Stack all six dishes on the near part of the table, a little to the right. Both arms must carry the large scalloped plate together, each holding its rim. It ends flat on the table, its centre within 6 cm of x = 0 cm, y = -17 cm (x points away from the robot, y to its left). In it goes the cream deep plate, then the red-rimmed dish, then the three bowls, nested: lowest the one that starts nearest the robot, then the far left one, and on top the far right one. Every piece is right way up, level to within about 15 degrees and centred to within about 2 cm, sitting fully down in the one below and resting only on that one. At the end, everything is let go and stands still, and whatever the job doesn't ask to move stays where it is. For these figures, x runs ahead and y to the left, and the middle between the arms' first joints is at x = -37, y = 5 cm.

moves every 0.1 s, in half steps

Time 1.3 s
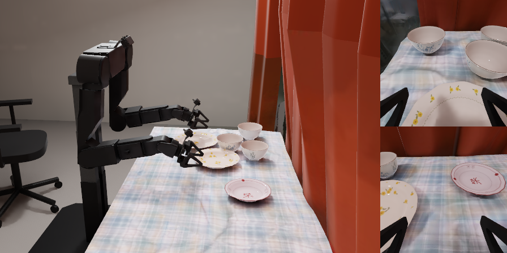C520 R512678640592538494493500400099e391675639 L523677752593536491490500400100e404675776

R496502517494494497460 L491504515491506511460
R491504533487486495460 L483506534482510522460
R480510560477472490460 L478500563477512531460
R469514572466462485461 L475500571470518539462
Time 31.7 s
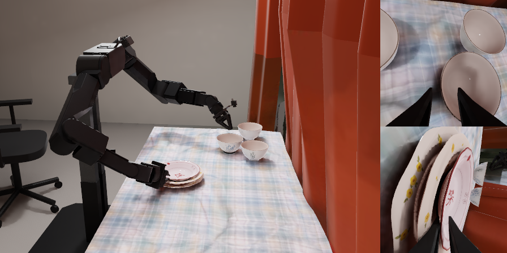C520 R476693630548548574528412539012e399620573 L551679735555572458470470410034e465640805

R490486481 L519554488
R489480473 L515548490503500506500
R486474461 L509538493
R484470459 L510532495
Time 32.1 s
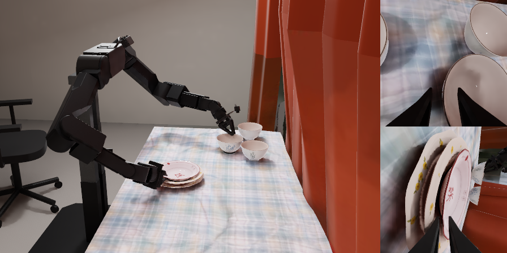C520 R473691626548547574528412538012e397615571 L555686733554573458470470410034e468641800

R477458456 L502524496
R473448455 L498518498
R473434453 L498512500
R473430453 L498512500
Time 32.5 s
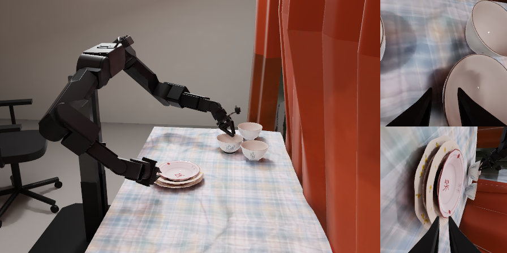C520 R468683618549547574528412538012e395605568 L555687732554573458470469410034e468641799

R478440464 L498510500
R483454474 L498512500
R493470493 L498508498502500500467
R498484500 L500504498500500500467
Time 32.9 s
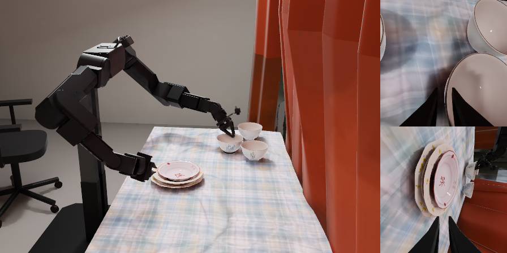C520 R464676613548548573528412539012e395593567 L555688733554573459470470409018e468641799

R502488502 L498502496500500502482
R504488502
R504490502
R504488502
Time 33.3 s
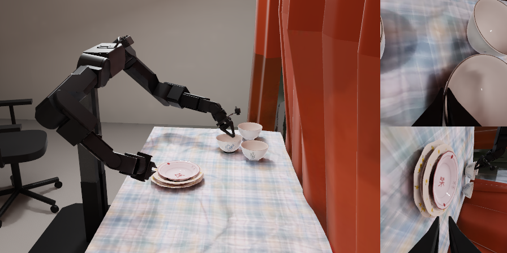C520 R465675613548548574528412539012e395593567 L555688732554573458470470409005e468641799

R504490500 L500496498
R502492498 L500490498
R502496498 L500474498
L500460498
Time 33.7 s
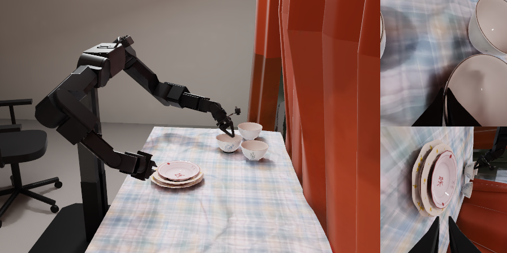C520 R465674613548548574528412539012e396592567 L554688732552575460472471409005e469641799

L504442498
L508428497497502492497
L508446499497502492497
L507468505
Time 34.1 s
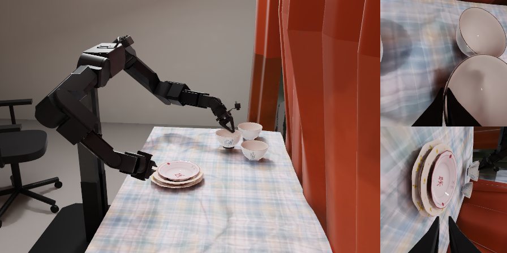C520 R465674613548548574528412539012e396592567 L554681730553574458469470410005e470640799

L503484508
L503486508
L503486508
L503486508
L505488506
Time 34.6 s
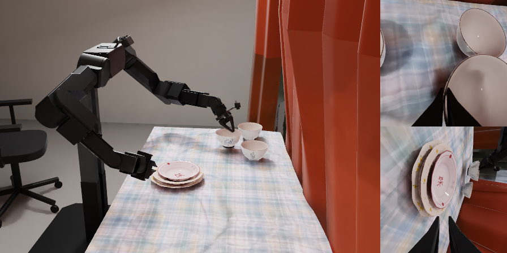C520 R465674613548548574528412539012e396592567 L554680730553574458469471410005e469639800

L504490504
L502492502
L502494502
L502496500
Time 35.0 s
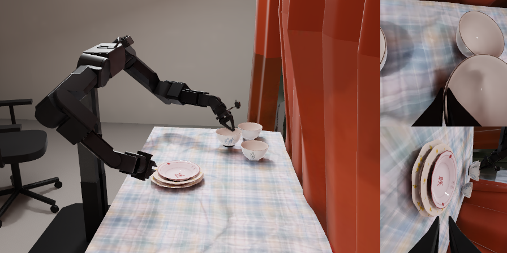C520 R465674613548548574528412539012e396592567 L554679731554573458469470410005e469639800

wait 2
L490496485
L479496470500502502497
L457496436500512500497
L439500416502516500497
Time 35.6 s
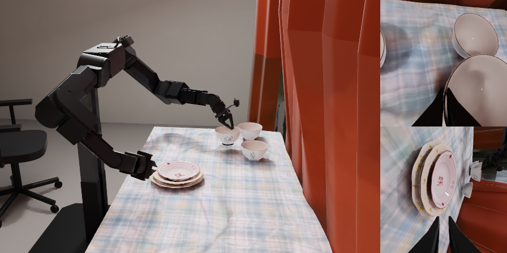C520 R465674613548548574528412539012e396592567 L552675728554573459470471409005e470640799

L415504382500522502497
L399504362500528502497
L393508360500530504497
L396506366500530504497e499538436
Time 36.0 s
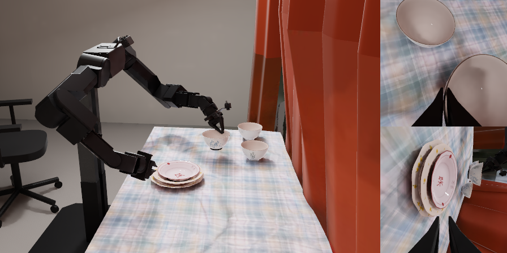C520 R465674613548548574528412539012e396592567 L537673704547574452455473415005e472643791

L400504372502530504497e501536430
L396506368501530506497
L398504370502530504497
L400502372502528502497
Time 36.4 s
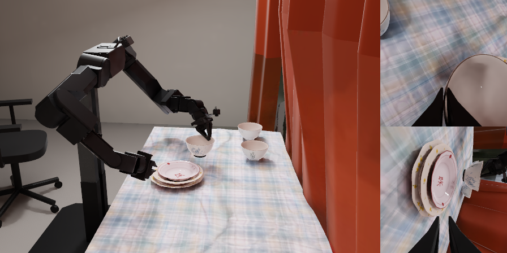C520 R465674613548548574528412539012e396592567 L519673681535576446441473424005e473648777

L407500375500524500497
L409500377500522500497
L423510395502516500497
L435522412502512500497e480524422
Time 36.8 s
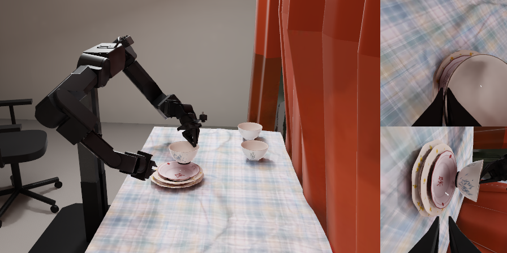C520 R465674613548548574528412539012e396592567 L505672661529576441433472432005e474650762

L456540442502506502497e474526446
L459556458501500508497
L470562479505500506497
L476554486
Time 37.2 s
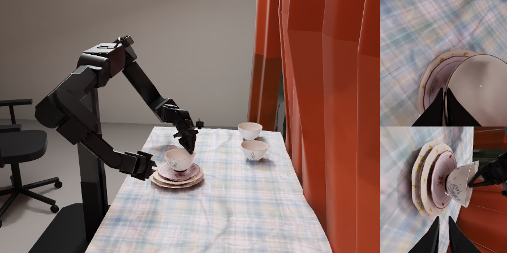C520 R465674613548548574528412539012e396592567 L501677653529576441432473432005e471653755

L479546492
L481540494
L479532492
L479524494
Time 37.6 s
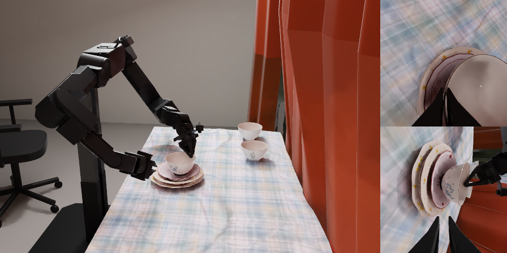C520 R465674613548548574528412539012e396592567 L501681653529576442432474432005e470654755

L479520492
L479518492
L479518492
L479518492
L483514494
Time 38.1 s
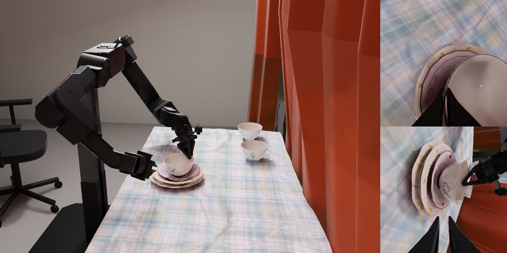C520 R465674613548548574528412539012e396592567 L499683653527577442432473432005e469655754

L492506497
hold
hold
hold
L500504498
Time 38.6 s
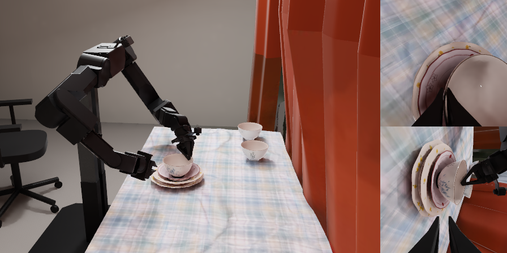C520 R465674613548548574528412539012e396592567 L499683652527577442431473432005e469655754

L500508500
L498506500500500502514
L498504502500500502510
L498504502500500502508
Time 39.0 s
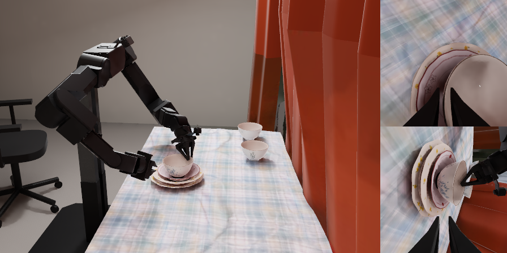C520 R465674613548548574528412539012e396592567 L499683652527576441431473433014e469655754

L500506504
L500506504
L500506504
L501500506
L501492510
L499480512
L499468510
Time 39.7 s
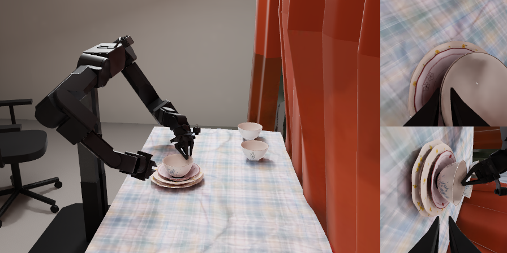C520 R465674613548548574528412539012e396592567 L497682652526577441431472433014e469655754

L508462519
L517464532
L538464554500494496520
L549462565497490494520
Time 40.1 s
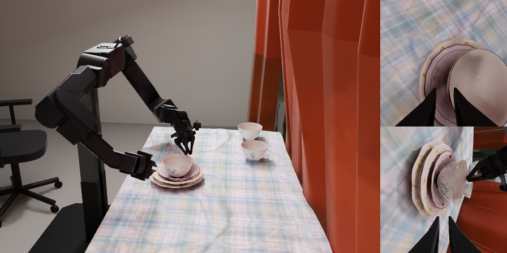C520 R465674613548548574528412539012e396592567 L499678659526577442432472432028e469654760

L565468588497488494511
L571474603498486496500
L583476618499480494500
L583476618497478494500
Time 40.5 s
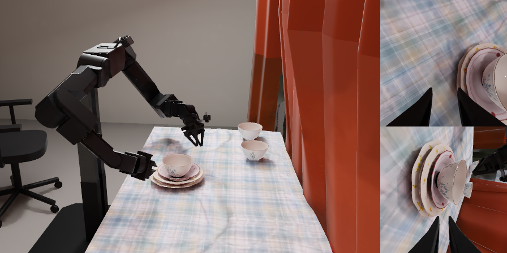C520 R465674613548548574528412539012e396592567 L509677676532577445439472426034e469653774

L578480617498478496500
L579486619498476496500
L579490619500474496500e475492565
L575496621500472498500e472496557
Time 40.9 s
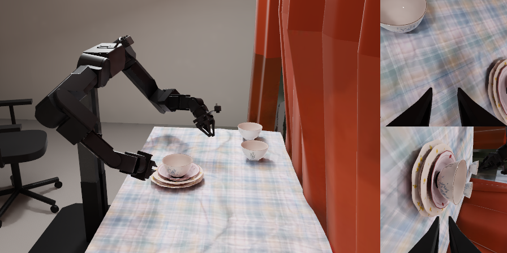C520 R465674613548548574528412539012e396592567 L526674701543575449452471417034e466649790

L573504623500470500500
L576506629500470500500
L580502630500470498500
L576504629502472500500
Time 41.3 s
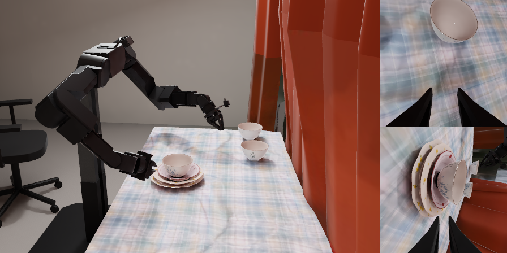C520 R465674613548548574528412539012e396592567 L539674721552574456466471411034e463647798

L574506629502472502500
L578500629500470500500e493486527
L582496630500472498500e498484522
L582492630500472498500
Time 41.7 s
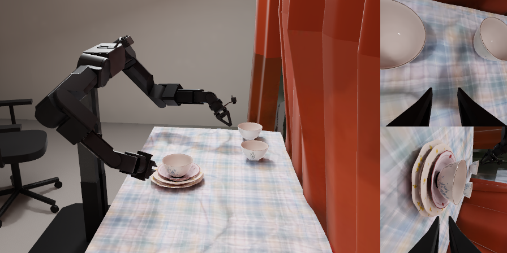C520 R465674613548548574528412539012e396592567 L553677746558574466484470406034e461644804

L582492636502474500500
L586482634500476496500
L577484621500480498500
L563490606500484500500
